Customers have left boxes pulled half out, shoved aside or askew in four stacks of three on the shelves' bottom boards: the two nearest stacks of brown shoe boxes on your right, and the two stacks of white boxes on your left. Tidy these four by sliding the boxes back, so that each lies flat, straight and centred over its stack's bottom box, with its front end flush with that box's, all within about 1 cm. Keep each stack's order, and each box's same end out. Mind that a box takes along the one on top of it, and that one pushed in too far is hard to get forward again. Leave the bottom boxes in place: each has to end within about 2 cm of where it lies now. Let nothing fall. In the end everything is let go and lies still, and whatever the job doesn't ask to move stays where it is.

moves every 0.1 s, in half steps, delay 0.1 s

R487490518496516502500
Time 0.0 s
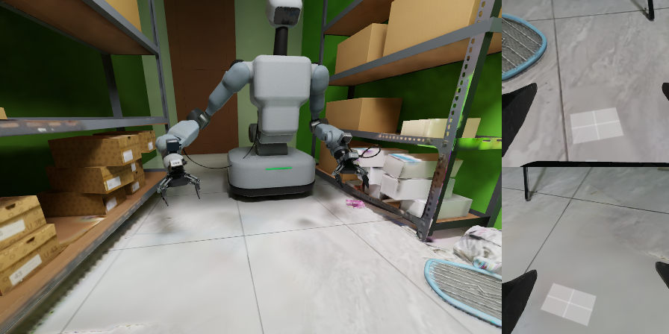C516 R439575389541556428413499450102e423508531 L599576415497557418400497502101e610521567

R477480535492532504500
R470470563488548506500
R459456573484558509500
R461452581484560509500
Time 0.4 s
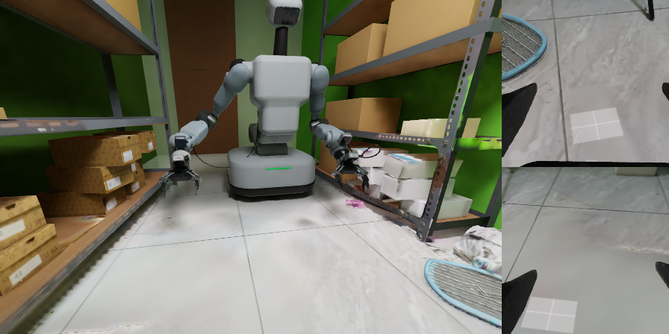C516 R433572397517552416403493476102e434510545 L599576415497557418400497502101e610521567

R459450577482560507500
R459450575482562507500
R459452577482562507500e602488558
R465452575482562507500e583484541
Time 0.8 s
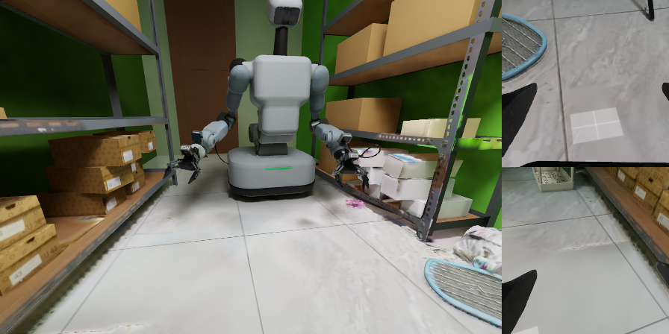C516 R420561414468538413405485529102e463511565 L599576415497557418400497502101e610521567

R467458577484560507500
R467460573482560505500
R461456571482562505500e514508495
R465458569482560507500e491518482
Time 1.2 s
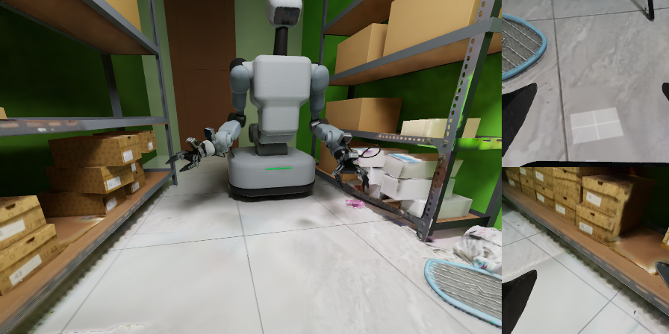C516 R410552432429526434430486570102e476511568 L599576415497557418400497502101e610521567

R470458565482558507500
R465462567484558507500
R461462569482560507500e500548442
R468468559484552507500e492546440
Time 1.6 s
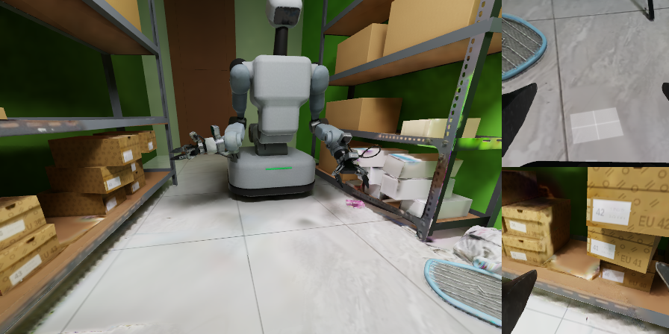C516 R403544445408515464462492592102e477517562 L599576415497557418400497502101e610521567

R472470545486544505500
R479480531490532504500
R483486523494524504500e489520468
R491496514498512502500e479508485
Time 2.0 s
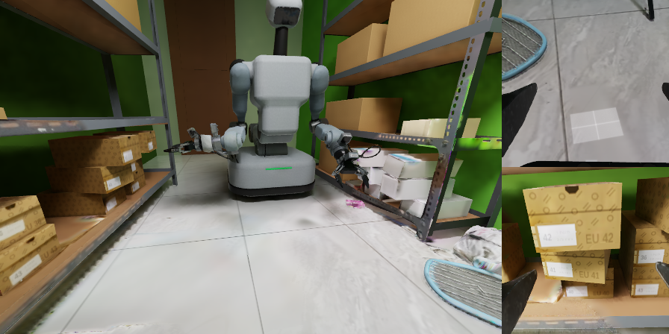C516 R397539456401509493493500600102e478524552 L599576415497557418400497502101e610521567

hold
hold
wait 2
R476504489500498498500
R453508478500498494500
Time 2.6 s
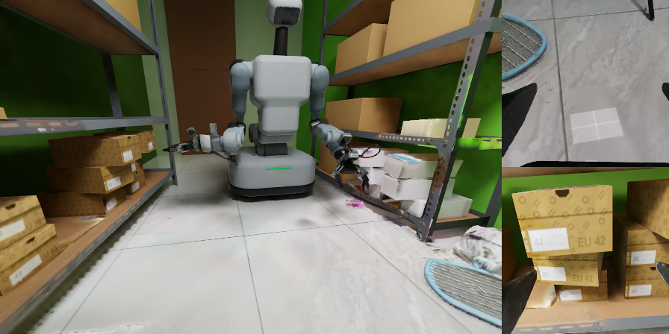C516 R396539455401509493493500600102e475525550 L599576415497557418400497502101e610521567

R421506467500498494500
R405508460500498494500
R409504467500500496500
R421504471500500494500
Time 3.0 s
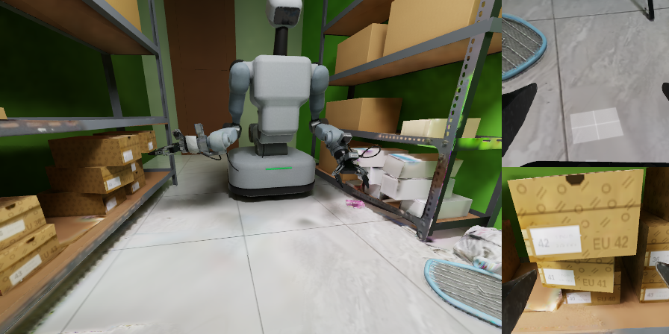C516 R380541448402515491491500600102e467526544 L599576415497557418400497502101e610521567

R445504478
R462498487
R482502493e480498495
R492500498e486496499
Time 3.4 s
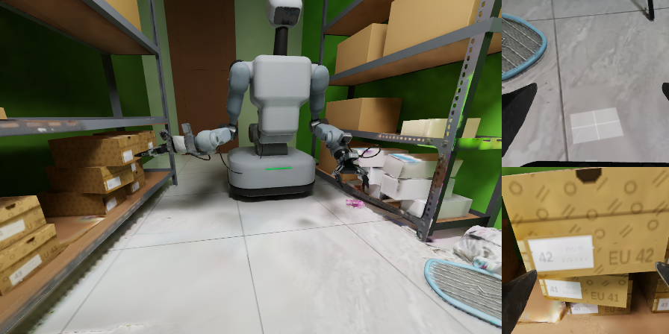C516 R372542444402517491491501600102e462527540 L599576415497557418400497502101e610521567

hold
hold
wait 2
R476502499502498498500
R454500496
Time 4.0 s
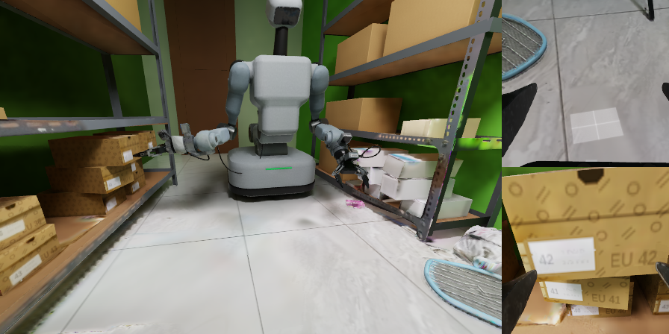C516 R371543443402518490490500599102e460527539 L599576415497557418400497502101e610521567

R448494498500504502500
R460498494500506502500
R466500487500510500500
R466498487500512500500
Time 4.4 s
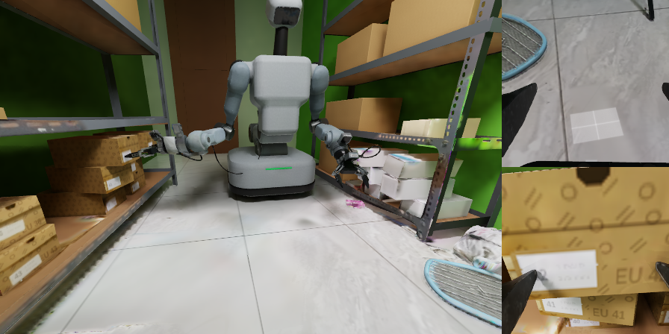C516 R362543442402517494493499600102e457528535 L599576415497557418400497502101e610521567

R467498485500514500500
R466498487500514500500
R464498487500514500500e512518438
R464498487500512500500e516518439
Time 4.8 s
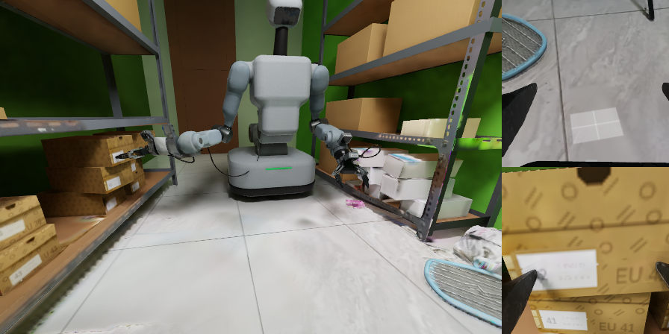C516 R356542439401517502502499600102e455530525 L599576415497557418400497502101e610521567

R470502489498512498500
R472502491498512500500
R478500493500510500500
R482498495500506500500e515508465
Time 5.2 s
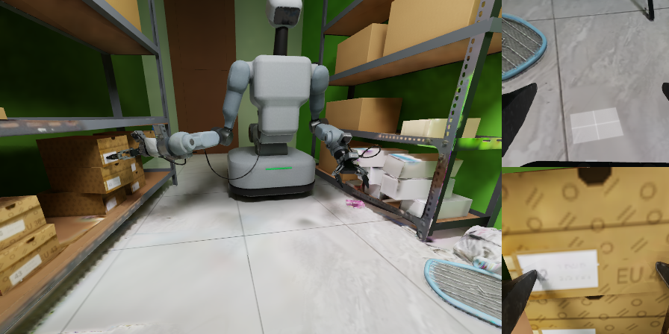C516 R351542437402518509510500600102e457532516 L599576415497557418400497502101e610521567

R490498498e519508479
hold
hold
hold
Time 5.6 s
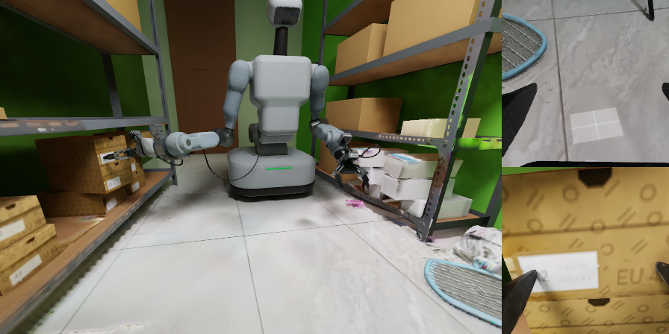C516 R350542437402517510511500599102e459533513 L599576415497557418400497502101e610521567

hold
R524500503
R548500504
R540536498
R520572493e528508493
R510594496e525506487
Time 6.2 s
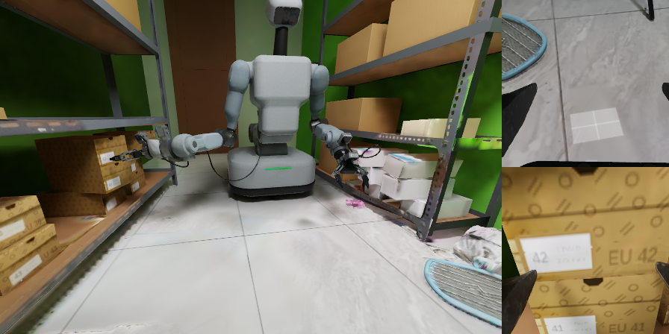C516 R356548437402517510511500599102e463534513 L599576415497557418400497502101e610521567

R510598496
R506582496
R508574494
R506550494
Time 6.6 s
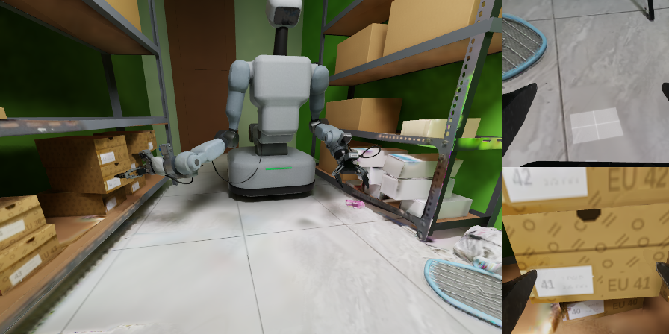C516 R357563437402517511511500599102e465535511 L599576415497557418400497502101e610521567

R506536494
R504516496
R504506496
R502500496
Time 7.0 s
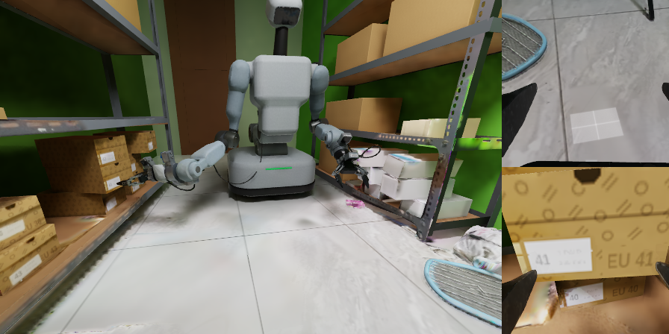C516 R357569437402518511511500599102e466535509 L599576415497557418400497502101e610521567

R502500496
R502500496
R502500496
hold
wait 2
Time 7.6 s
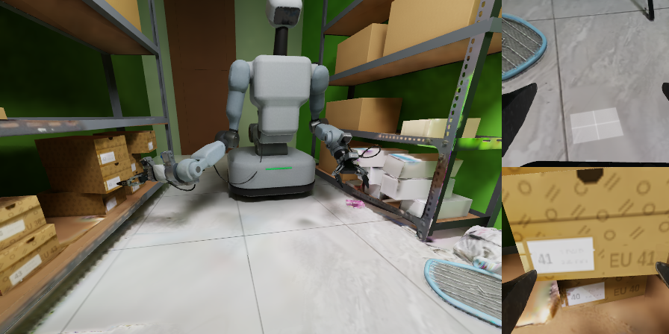C516 R358569436402518511511500599102e465535509 L599576415497557418400497502101e610521567

hold
R476500503
R454500504
R448496510
R460496510500498500500
R465498513500494500500
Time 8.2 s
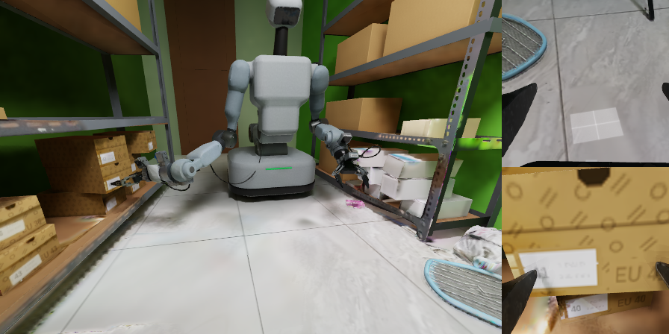C516 R350569436402518509510500600103e461534510 L599576415497557418400497502101e610521567

R463498519500490500500e465488539
R461494521500490502500e460486543
R461492521502490502500
R463496519502492502500
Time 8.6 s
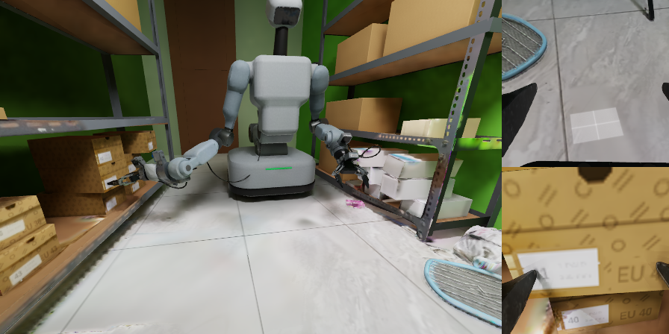C516 R345570438402518503503500600103e457533515 L599576415497557418400497502101e610521567

R463494519500492502500
R465494519500492500500
R465494519502492500500e471484531
R471494517e473486523
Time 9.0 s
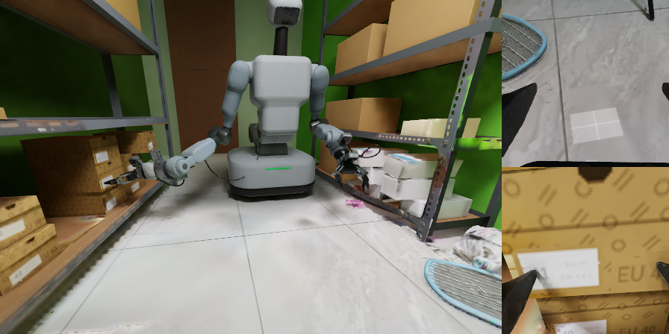C516 R338570441402518495495500600103e453531520 L599576415497557418400497502101e610521567

R479494513502498502500
R490496508
R492496506
R494496506
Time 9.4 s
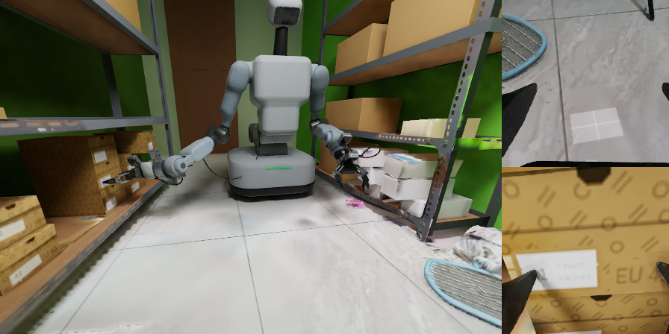C516 R337570442402518494494500600103e451529523 L599576415497557418400497502101e610521567

R494496506
R494496506
R494496506
R494496506
R496498504
R496498504
R498498502
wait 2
R522498503
R546498504
R565494536498492496470
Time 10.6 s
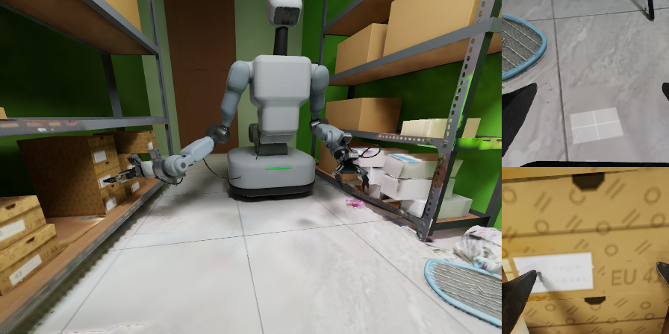C516 R338568444402517496496499600103e452529526 L599576415497557418400497502101e610521567

R571488569498484492470
R556478606500484492477
R542470612500486492493e502420650
R536468615500486492500e493400644
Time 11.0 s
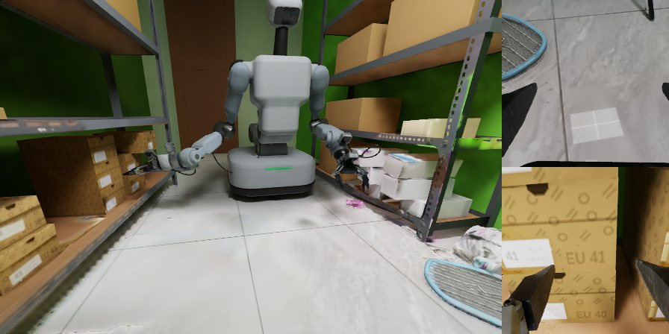C516 R348566459403522488488501599073e458522547 L599576415497557418400497502101e610521567

R536468611502484494500
R540470614502486492500
R538470618502488492500e510366610
R536468617502486492500e500348600
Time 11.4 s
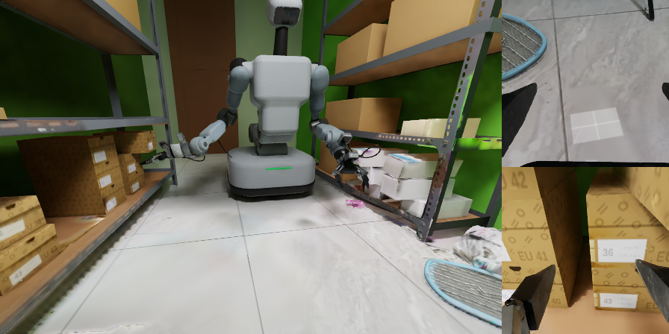C516 R354559483406526479479502598073e460501572 L599576415497557418400497502101e610521567

R538474616504484492500
R538476620504488488500
R535476623505488486500e516338551
R533470621502488492500e507340534
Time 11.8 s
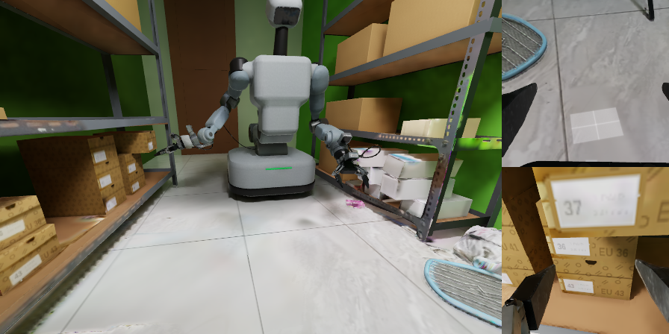C516 R360553506410532471470503595073e465473588 L599576415497557418400497502101e610521567

R537476624504486494500
R537482627502488492500
R531478635502490492500
R486482610500490502500e510450500
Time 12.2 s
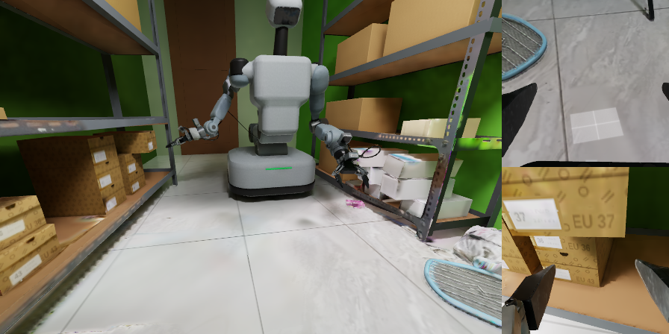C516 R367546531416536460459506591073e469449593 L599576415497557418400497502101e610521567

R445488588496488510500e488502498
R432498543491490518500
R435502522489496526500
R454510498487498520500
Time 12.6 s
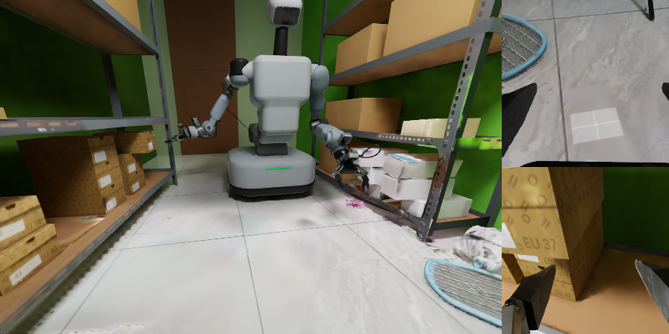C516 R356543542415525453453504588073e468448592 L599576415497557418400497502101e610521567

R464512501492500512500
R482510501e506538498
R498508500e512520500
R506508502
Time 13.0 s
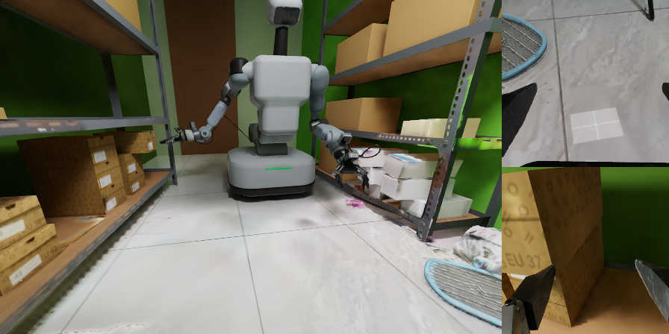C516 R349543541414516452452504587073e467459592 L599576415497557418400497502101e610521567

R506508500
R508508500
R508508500
R506508500
R504506498
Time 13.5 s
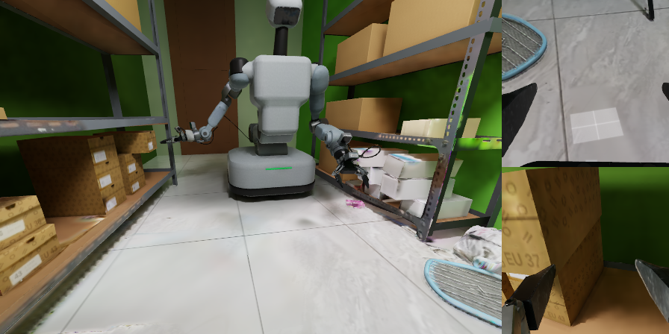C516 R350544542414516452452505587073e468460592 L599576415497557418400497502101e610521567

R502502500
R502500500
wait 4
R478500495
R456500490
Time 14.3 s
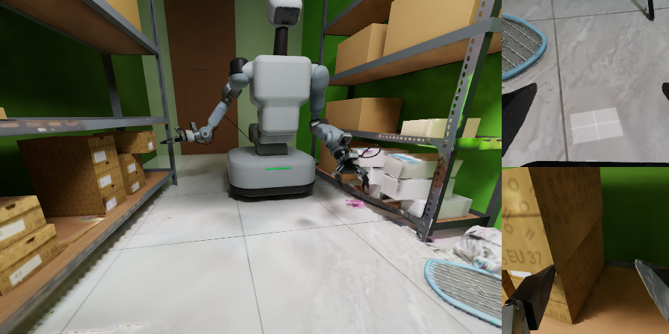C516 R350544541414517452452505587073e467461592 L599576415497557418400497502101e610521567

R429498483
R415498481e461536484
R409496479e459542480
R407494480
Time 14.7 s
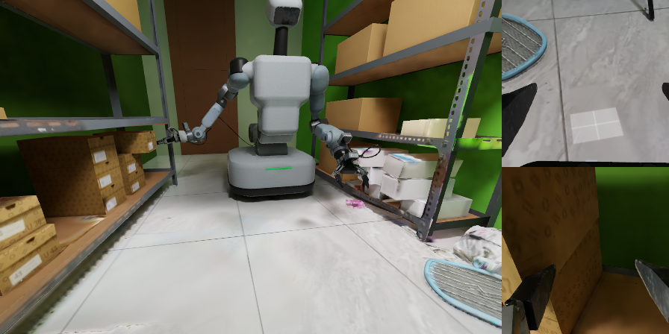C516 R336545538414517452452505587073e459465589 L599576415497557418400497502101e610521567

R409496481
R409498481
R430498487
R450496492e481530483
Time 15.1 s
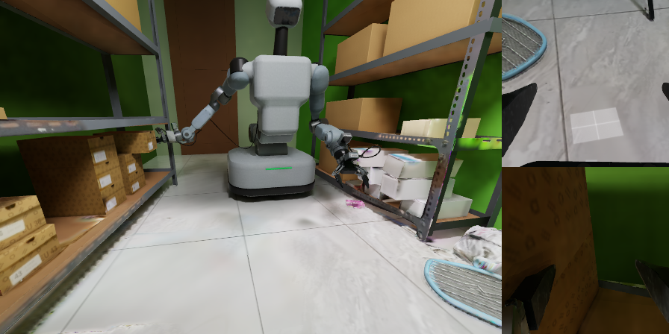C516 R319544534414517451452505587073e450471584 L599576415497557418400497502101e610521567

R477500483e498526492
R491496468
R502498458
R504498454
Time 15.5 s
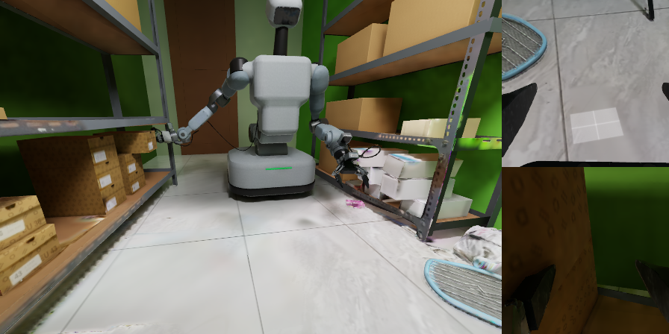C516 R315544531413517453453505588073e447474582 L599576415497557418400497502101e610521567

R504498446
R506498444
R506498456e502514496
R505498464e506516496
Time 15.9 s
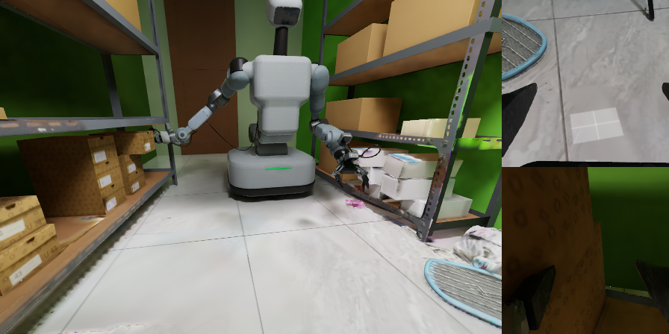C516 R315544524413517453453505588073e447474582 L599576415497557418400497502101e610521567

R501498478
R501498486
R500498490
R500498490
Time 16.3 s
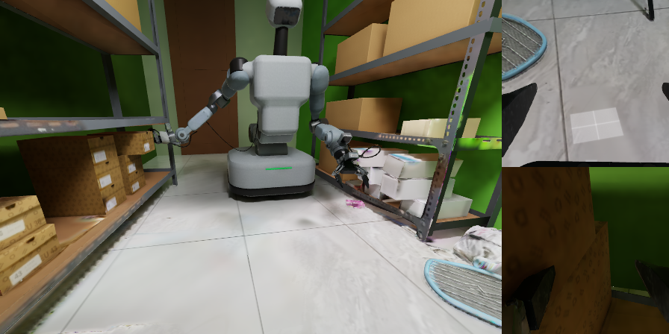C516 R316544522414517452453505588072e447476582 L599576415497557418400497502101e610521567

R500498490
R500498490
R500498492
R500498494
hold
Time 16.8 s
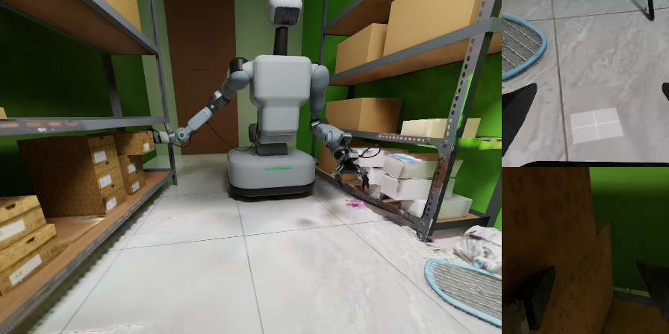C516 R316544521414517452452505588072e447476582 L599576415497557418400497502101e610521567

hold
hold
R505500514
R511500528
